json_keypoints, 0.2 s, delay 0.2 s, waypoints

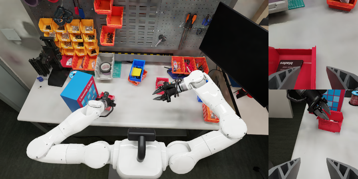R 383 -105 246, -7 82 -57, 100 7 -2, 35. L 428 217 101, 67 -19 -72, -29 -96 -2, 35. Camera -161 41 1122, 56 0 -83, 3 -100 3
{"right": {"points": [392.0, -203.2, 314.5, 355.7, -107.3, 246.3, 410.9, -103.2, 245.1]}, "left": {"points": [347.2, 239.3, 187.4, 419.6, 190.3, 100.7, 435.5, 243.1, 101.7]}}

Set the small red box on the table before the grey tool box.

{"right": {"points": [391.1, -203.2, 314.5, 355.5, -107.4, 245.7, 411.0, -103.7, 244.6]}, "left": {"points": [337.3, 243.5, 228.3, 410.9, 193.7, 142.9, 427.5, 247.3, 144.3]}}
